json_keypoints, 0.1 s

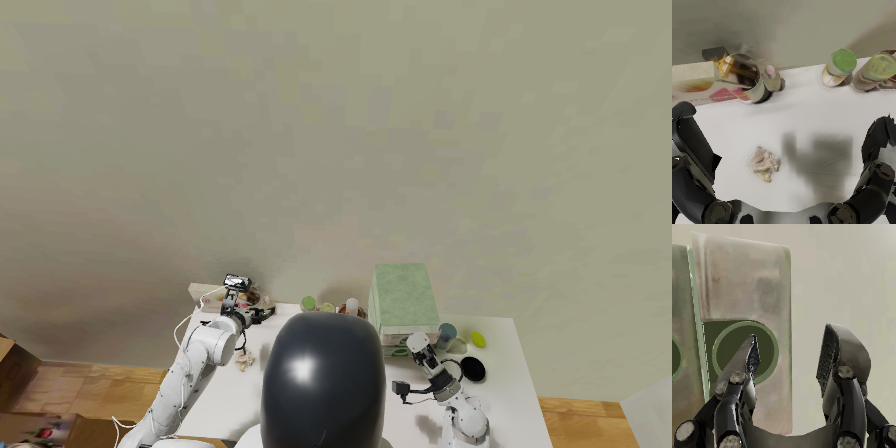R 379 -222 283, 70 61 37, -43 -5 90, 51. L 454 239 268, 80 -14 -58, -16 -99 2, 120. Camera -76 -33 1198, 69 4 -72, 6 -100 1
{"right": {"points": [294.4, -295.6, 238.4, 393.9, -220.7, 250.8, 363.3, -224.1, 314.6]}, "left": {"points": [358.4, 256.1, 338.1, 443.2, 170.0, 269.4, 465.3, 308.5, 266.4]}}

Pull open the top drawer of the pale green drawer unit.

{"right": {"points": [285.0, -294.7, 248.1, 384.2, -219.7, 261.2, 353.4, -223.1, 324.5]}}
